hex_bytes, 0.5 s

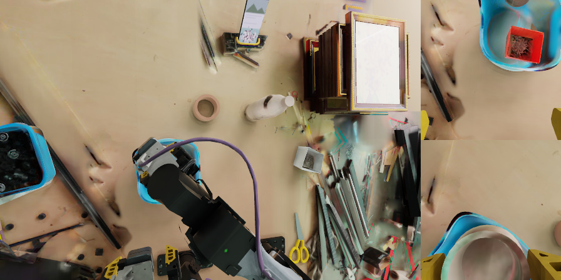R -11 487 -47, -40 81 42, 72 0 69, 60. L -42 455 -258, -4 89 46, 99 -2 13, 93. Camera 723, 23 97 0, 97 -23 0

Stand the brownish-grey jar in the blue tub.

7AE7908F181E7F67CCCCD800800800800800800001
